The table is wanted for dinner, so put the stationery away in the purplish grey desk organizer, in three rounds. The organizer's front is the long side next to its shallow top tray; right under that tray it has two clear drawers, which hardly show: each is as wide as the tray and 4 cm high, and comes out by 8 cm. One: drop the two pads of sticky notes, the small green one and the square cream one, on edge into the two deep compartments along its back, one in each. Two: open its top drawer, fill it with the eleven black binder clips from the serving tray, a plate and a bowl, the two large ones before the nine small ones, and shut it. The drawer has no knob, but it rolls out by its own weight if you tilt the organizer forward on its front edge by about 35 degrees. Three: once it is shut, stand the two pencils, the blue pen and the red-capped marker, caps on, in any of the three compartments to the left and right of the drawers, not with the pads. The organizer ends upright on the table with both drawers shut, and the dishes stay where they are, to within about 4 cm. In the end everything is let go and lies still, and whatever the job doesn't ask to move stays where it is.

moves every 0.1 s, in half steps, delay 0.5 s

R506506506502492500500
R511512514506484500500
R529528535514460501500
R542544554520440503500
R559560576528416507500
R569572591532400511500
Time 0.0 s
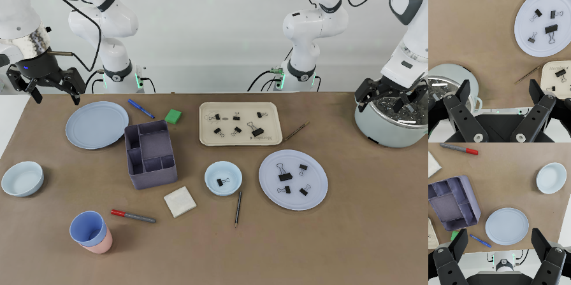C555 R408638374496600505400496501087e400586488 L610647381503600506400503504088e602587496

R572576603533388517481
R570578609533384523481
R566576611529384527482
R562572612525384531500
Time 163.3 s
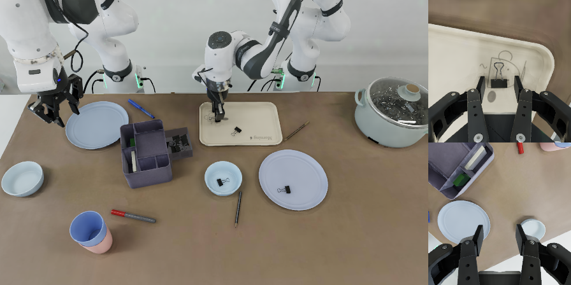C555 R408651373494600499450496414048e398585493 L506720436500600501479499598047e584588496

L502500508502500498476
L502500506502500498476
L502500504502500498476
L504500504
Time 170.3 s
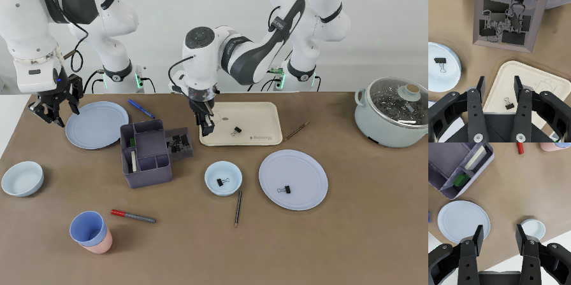C555 R408651373494600499450496414048e398585493 L497692401501600501459499591047e581595480

L562502556496470504500
L540500540496476506500
L517498523498482506500
L504498512500486506500
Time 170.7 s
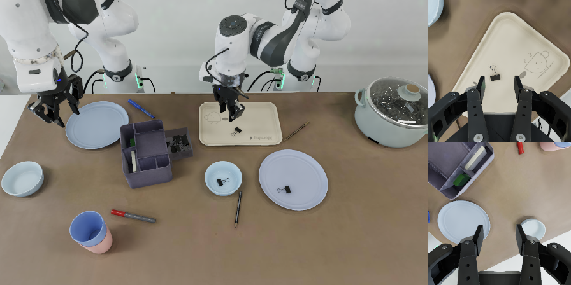C555 R408651373494600499450496414048e398585493 L517694417502600502440500580047e589587501

L496498506500490506500
L490498504500490506500
L490498504500490506500
L490496504500490506500
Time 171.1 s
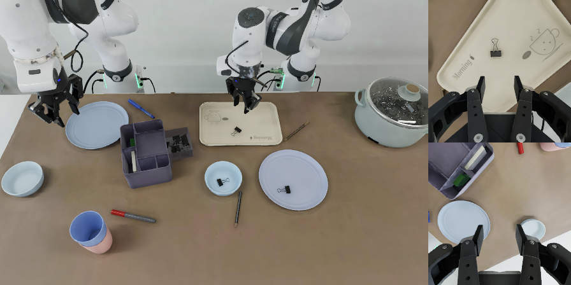C555 R408651373494600499450496414048e398585493 L528695426503600500431502573047e592585515

L492496504500494506500
L496496502
hold
hold
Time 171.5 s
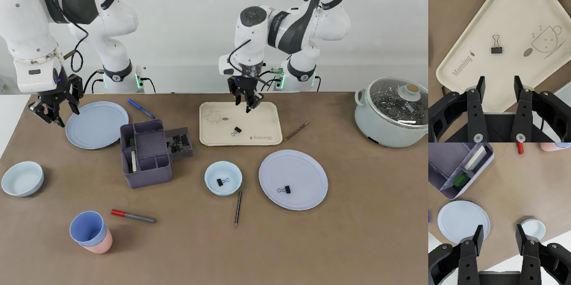C555 R408651373494600499450496414048e398585493 L529695426502600500430502571047e593586517

hold
hold
hold
hold
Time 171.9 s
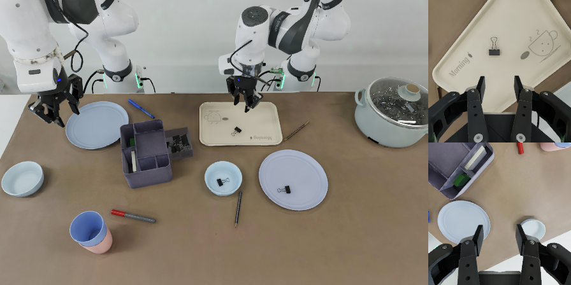C555 R408651373494600499450496414048e398585493 L528695427500600500428500569047e593586518

hold
L496516496
L494530490
L491564478
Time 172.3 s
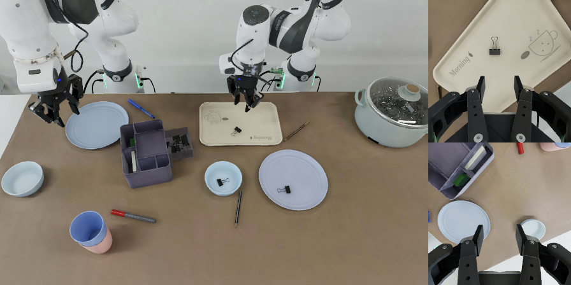C555 R408651373494600499450496414048e398585493 L528695427500600500427500569047e593586518

L487592467
L485608465
L485614465504502496500
L487602471504500494500
L489588476504500496500
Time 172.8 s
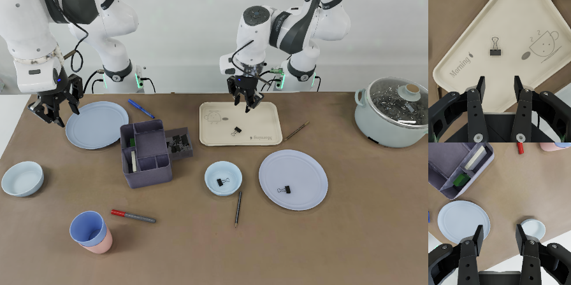C555 R408651373494600499450496414048e398585493 L528696426499600499427500568047e593586517

L491568482
L493552484
L497534486
L496522488
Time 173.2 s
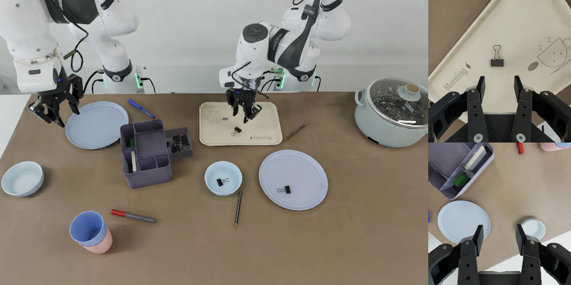C555 R408651373494600499450496414048e398585493 L528708423498600499427500568047e591586509

L496514488
L496512488
L496512488
L498512488
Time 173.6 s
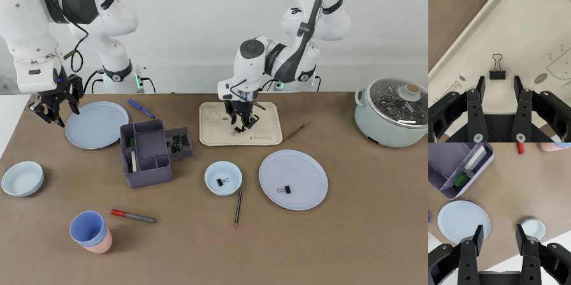C555 R408651373494600499450496414048e398585493 L527718422498600500427498568047e589587500

L496510490
L494508492
L492504492502500500460
L492500494500500500460
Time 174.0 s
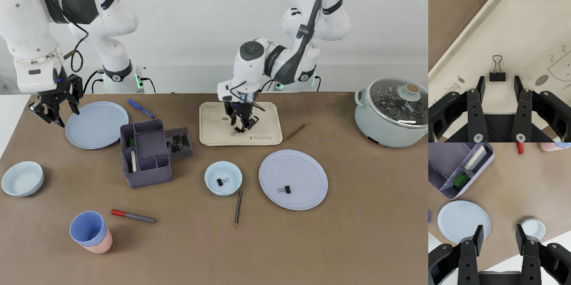C555 R408651373494600499450496414048e398585493 L527719422498600500427499568047e589587499

L494498496500500500460
L498498500500500500473
L502500504502500498476
L502500504500500498476
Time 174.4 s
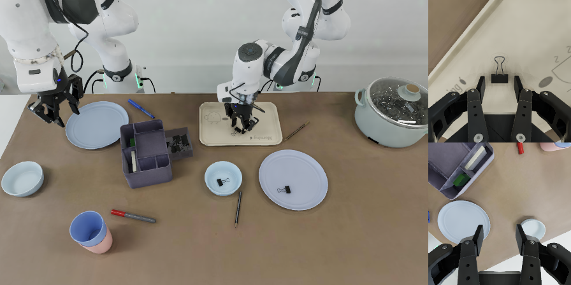C555 R408651373494600499450496414048e398585493 L527720421500600500427500568046e588587498

L502500504500500498476
L502500504
L502500504
L502500504
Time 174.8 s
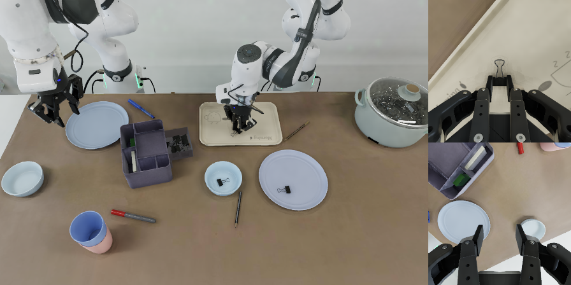C555 R408651373494600499450496414048e398585493 L526720420499600500427500568024e588588496

L502500504
L502500504
L502500502
hold
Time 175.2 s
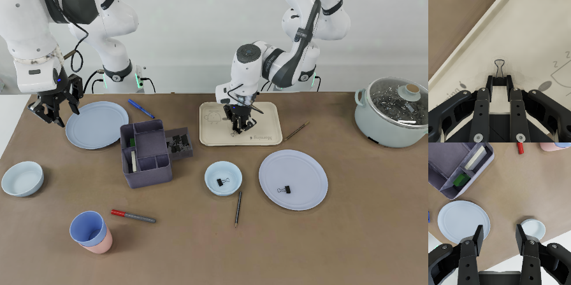C555 R408651373494600499450496414048e398585493 L526720420500600500427500568024e588588496

hold
L500482502
L500464502
L472430489500510500490
L445400476498520502490
L403382460498534504490
L376382449498544504490
L358392440500550504490
L345408432502554504490
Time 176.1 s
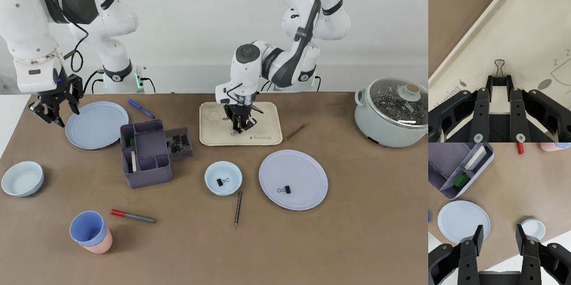C555 R408651373494600499450496414048e398585493 L526719421501600501427500569024e588588496

L337436426504556504490
L333458421506556504490
L345486426508550504490
L359504432508546504490
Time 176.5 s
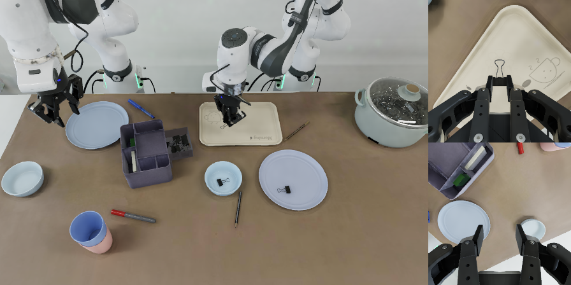C555 R408651373494600499450496414048e398585493 L514703416502600499437502578024e587588496

L394528450508534504490
L423540465506526504490
L455540478504518504490
L474532487502512504490
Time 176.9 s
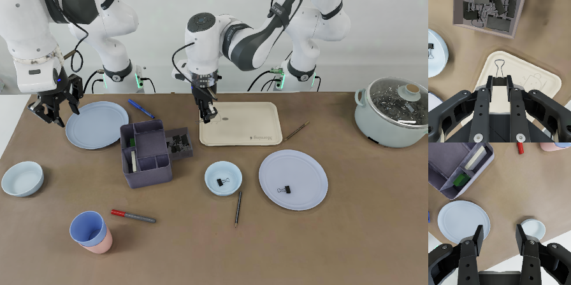C555 R408651373494600499450496414048e398585493 L493691408502600497459504591024e581593484

L484512491502510504490
L486498491500510506490
L486492491498510506490
L486492491498508506490
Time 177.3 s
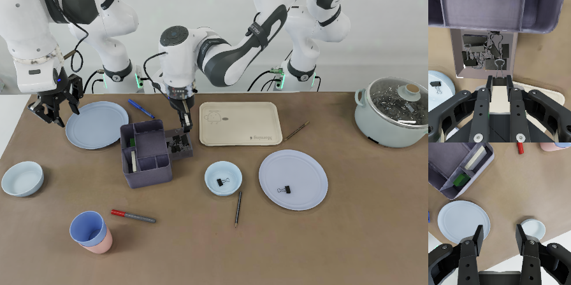C555 R408651373494600499450496414048e398585493 L479695401502600499471501596024e574602471

L486492491498508506490
L486492493498508506490
L488494494498508506490
L492496498
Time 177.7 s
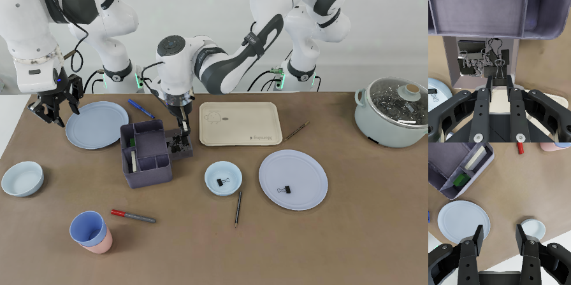C555 R408651373494600499450496414048e398585493 L478699401503600501473500596024e572605468

L496498500
hold
hold
hold
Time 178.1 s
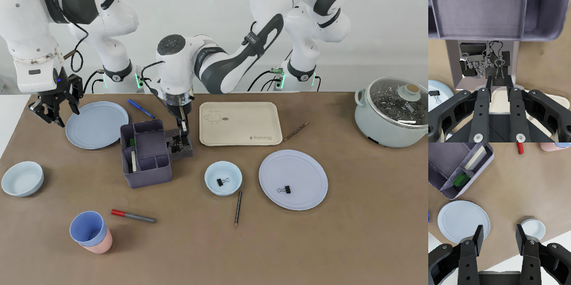C555 R408651373494600499450496414048e398585493 L478698400501600500475500597024e572605468

L500500504
L500500504
L500500504
hold
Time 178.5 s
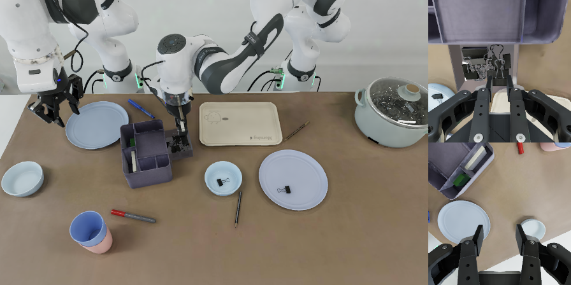C555 R408651373494600499450496414048e398585493 L477698399500600499477501597024e572605468

hold
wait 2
L502498502500498498514
L504498502500498498509
L504482502500498498509
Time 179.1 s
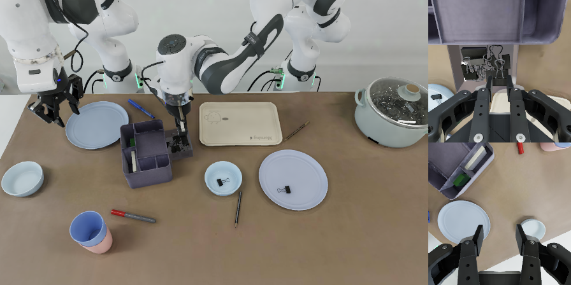C555 R408651373494600499450496414048e398585493 L476698400500600500477500597024e572605468

L504462500
L530454491500500498500
L557450482
L605470464502504498500
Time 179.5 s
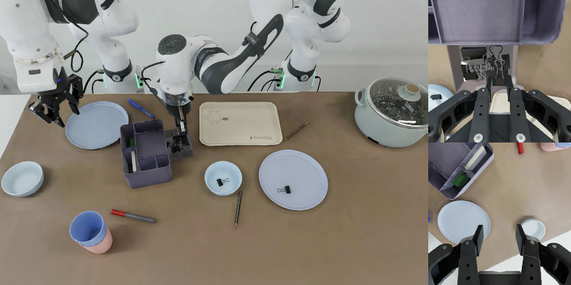C555 R408651373494600499450496414048e398585493 L476698400500600500477500597028e572605468

L646490450
L676510443502506498514
L686520441500506498514
L684524447500506498513
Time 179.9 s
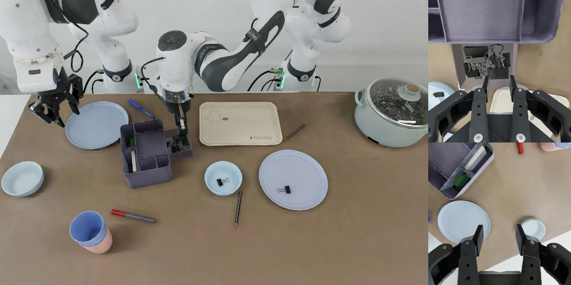C555 R408651373494600499450496414048e398585493 L477695399499600499477500597033e573604469

L680524451498506498500
L674522453498506498500
L672520453498506500500
L670520453500506500500
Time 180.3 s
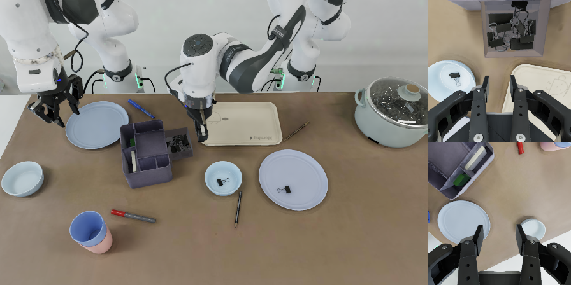C555 R408651373494600499450496414048e398585493 L496692390499600501479499598041e580600471

L670520451500508500500
L664520450500508500500
L658522452500508500500
L634520459500506500500
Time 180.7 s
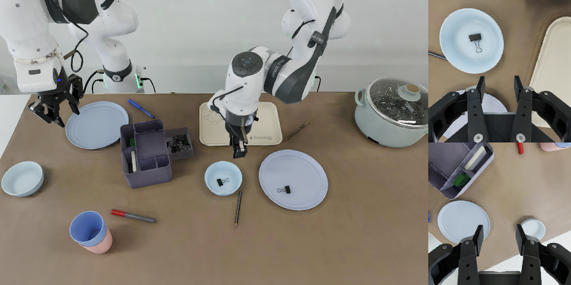C555 R408651373494600499450496414048e398585493 L523696379500600500482500598047e588596474

L611518466
L573516477
L545516484500504502500
L516514491
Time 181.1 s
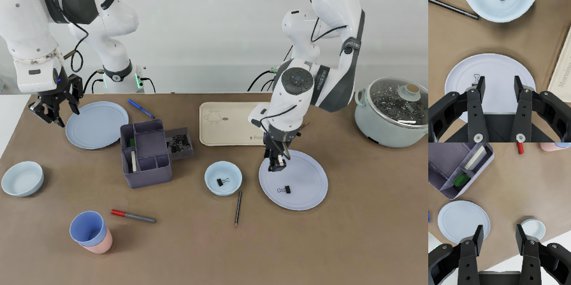C555 R408651373494600499450496414048e398585493 L550698369500600500485500599047e595595474

L500514494
L494514498
L494514498
L494514498
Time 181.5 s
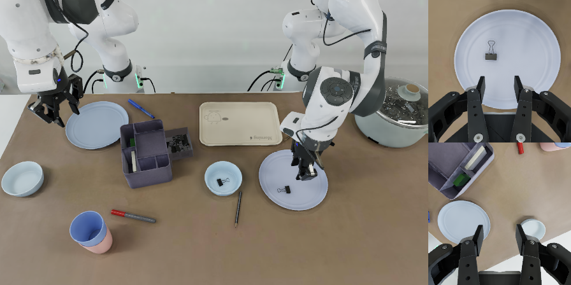C555 R408651373494600499450496414048e398585493 L569699364501600500486500599047e599595473

L494514498
L494514498
L494510500
L498506500
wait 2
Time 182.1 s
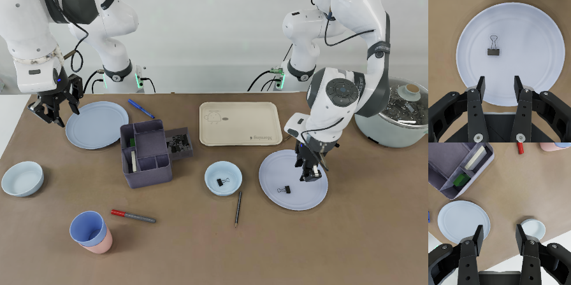C555 R408651373494600499450496414048e398585493 L570699363500600500487500599047e599595473

L502496500
hold
hold
hold
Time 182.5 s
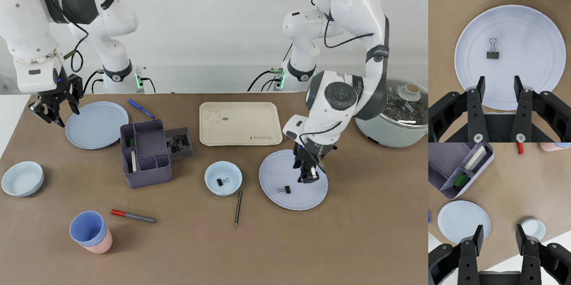C555 R408651373494600499450496414048e398585493 L569701363499600500488500599047e600596472

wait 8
L492512494
L484530487
L475560481
L465588473500498498500
L471600475
L477602477
L489584482502496496500
L497564484500494496500
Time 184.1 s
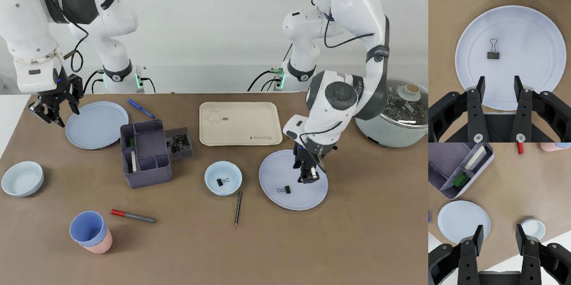C555 R408651373494600499450496414048e398585493 L569702363499600500488500599047e600596471

L501540484500494496500
L501524486498494496500
L501514486498496496500
L498512488498496494500
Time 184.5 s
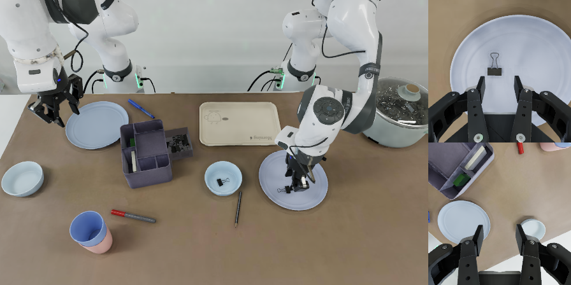C555 R408651373494600499450496414048e398585493 L565713361498600500489500599047e600599466

L498512488498496494500
L498512490500496494500
L498512490
L498512492
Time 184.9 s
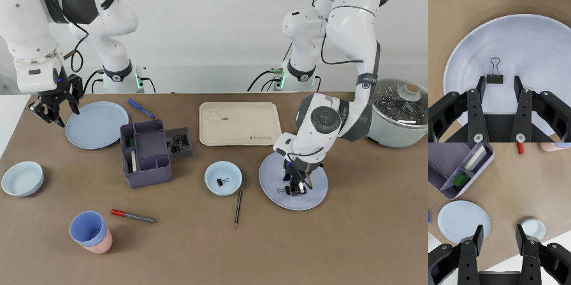C555 R408651373494600499450496414048e398585493 L565718361498600501488499599047e600601463

L500510494500498500460
L502504498500500500460
L502500500500500500460
L502502506502500500473
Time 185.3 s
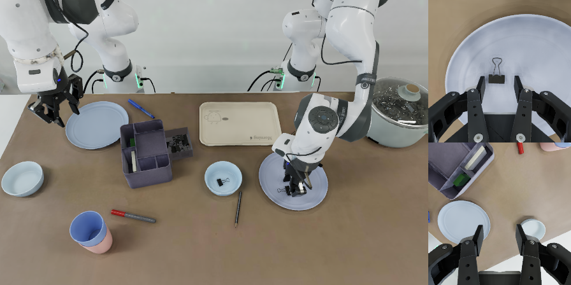C555 R408651373494600499450496414048e398585493 L565718360500600500488500599047e599602463

L500502508502500500476
L500502508502500500476
L500502508502500500476
L500502508
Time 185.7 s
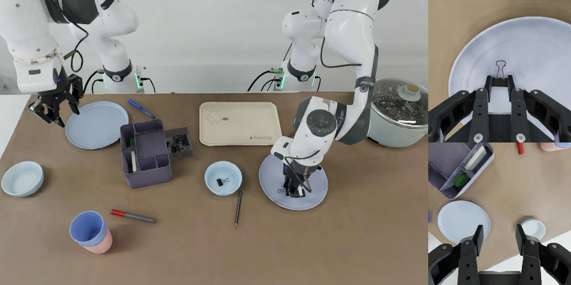C555 R408651373494600499450496414048e398585493 L565719358500600500487501599026e599603461

L500502508
L500502508
L500502508
L500502508
L500502508
L500502506
L500502506
L500502506
L500502506
L500502506
L500502506
L500484508
L498468508
L473442517502506500490
L447414522500512502490
L403402536498522502490
L370402549496530502490
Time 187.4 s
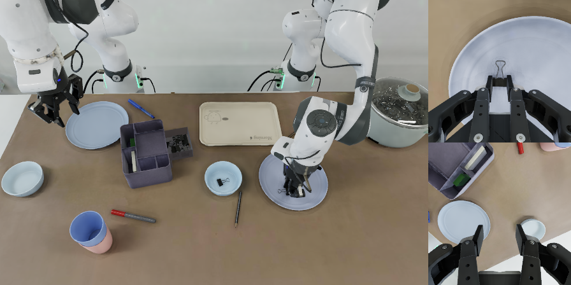C555 R408651373494600499450496414048e398585493 L565719358500600500487500599025e599603461

L350410560496534502490
L343418564498538502490
L348424560498538504490
L350426556498538504490
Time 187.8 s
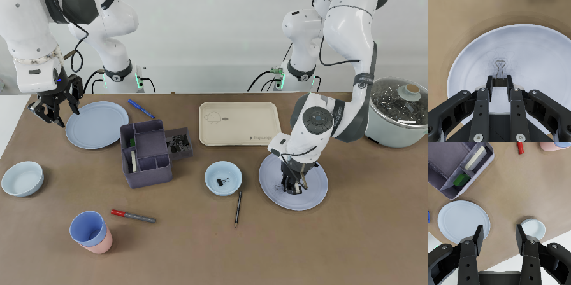C555 R408651373494600499450496414048e398585493 L561715361501600502489498599025e598602463

L352430552498538504490
L352432552498540502490
L350438550498542502490
L344446548498542502490
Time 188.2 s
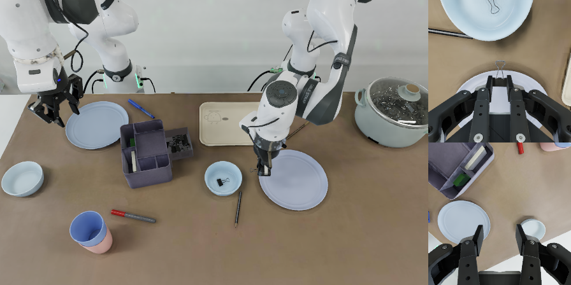C555 R408651373494600499450496414048e398585493 L538704370502600501505499600025e592599468

L342464542500542502490
L340480540500542504490
L355500530502538504490
L371512523502534504490
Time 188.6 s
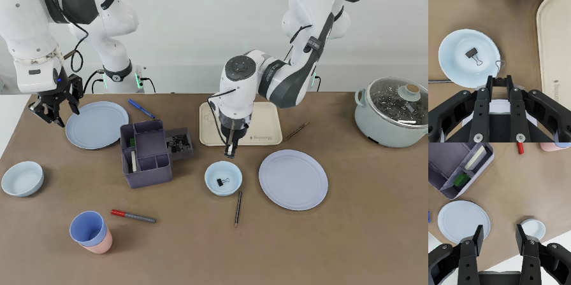C555 R408651373494600499450496414048e398585493 L514695380501600501522499597025e586599470

L410526509502524504490
L440536496502518504490
L468532489500512504490
L483526483500508504490
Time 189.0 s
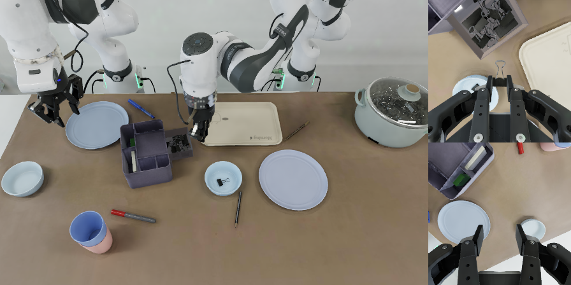C555 R408651373494600499450496414048e398585493 L492690390502600499540500592025e579601469

L487510481498508506490
L487496483496508506490
L489490484496508506490
L491490486496508506490
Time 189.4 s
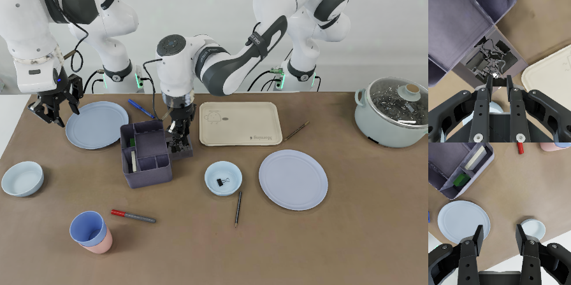C555 R408651373494600499450496414048e398585493 L479696395503600501549498587025e573607464

L491490486496506506490
L491490486496506506490
L492492488498506504490
L496492490
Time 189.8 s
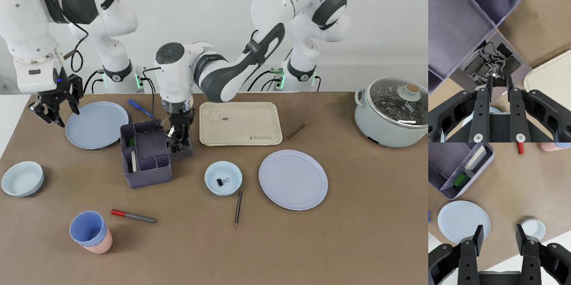C555 R408651373494600499450496414048e398585493 L478699394502600502549497587025e572609463

L498494494
L498498496
hold
hold
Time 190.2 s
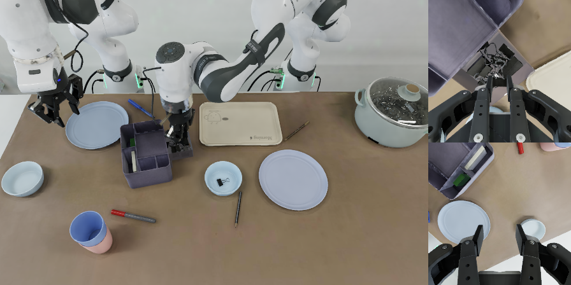C555 R408651373494600499450496414048e398585493 L477699394501600501551499586025e572609463

hold
L500504502500500500514
L498504502500500500509
L500484502500498500509
